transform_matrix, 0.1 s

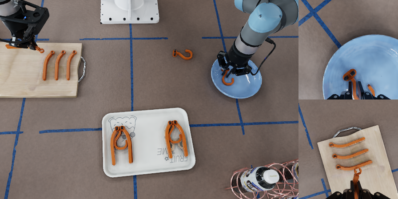R 324 -342 127, 0 0 -100, 94 -34 0, 10. L 395 372 22, 0 0 -100, 62 78 0, 17. Camera 857 -12 814, -41 8 -91, 7 100 6
right matrix: 0.337 0.942 -0.001 0.324 0.942 -0.337 -0.002 -0.342 -0.002 0.000 -1.000 0.127; gripper: 0.010
left matrix: -0.781 0.624 -0.002 0.395 0.624 0.781 0.004 0.372 0.004 0.002 -1.000 0.022; gripper: 0.017

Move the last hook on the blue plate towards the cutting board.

right gripper: 0.000
left matrix: -0.782 0.624 -0.001 0.395 0.624 0.782 0.002 0.372 0.003 0.001 -1.000 0.022; gripper: 0.000
